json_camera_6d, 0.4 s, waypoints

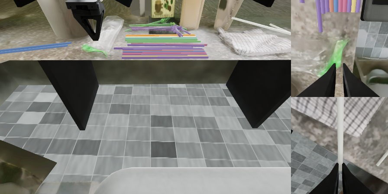R 476 -157 387, 13 62 78, 77 -56 32, 5. L -140 -171 401, 0 71 70, 5 70 -71, 10. Base. Camera 225, 0 -70 -72
{"right": {"position": [0.476, -0.157, 0.387], "rotation": [-0.628, -0.555, 0.545, 0.768, -0.556, 0.319], "gripper": 0.005}, "left": {"position": [-0.140, -0.171, 0.401], "rotation": [0.999, -0.031, 0.037, 0.048, 0.702, -0.711], "gripper": 0.010}, "base": [0.000, 0.000, 0.000]}

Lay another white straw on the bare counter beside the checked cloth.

{"right": {"position": [0.526, -0.155, 0.394], "rotation": [-0.425, -0.646, 0.635, 0.887, -0.438, 0.147], "gripper": 0.003}, "left": {"position": [-0.098, -0.162, 0.414], "rotation": [0.999, -0.014, 0.031, 0.032, 0.711, -0.702], "gripper": 0.011}, "base": [0.000, 0.000, -0.001]}
